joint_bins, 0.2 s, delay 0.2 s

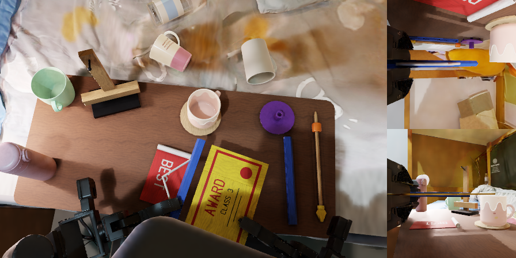R joints 10 -67 65 -109 -107 -6 49, 159 -91 173, 45 89 -1, 0 -1 -100, 3. L joints 38 38 -9 -108 87 35 -41, 183 65 173, 44 -90 0, 0 0 100, 13. Camera 164 24 925, 26 3 -97, 10 -99 0

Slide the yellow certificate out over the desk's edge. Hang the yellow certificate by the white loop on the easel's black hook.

128 128 128 128 128 128 128 0 128 128 128 127 128 128 128 0
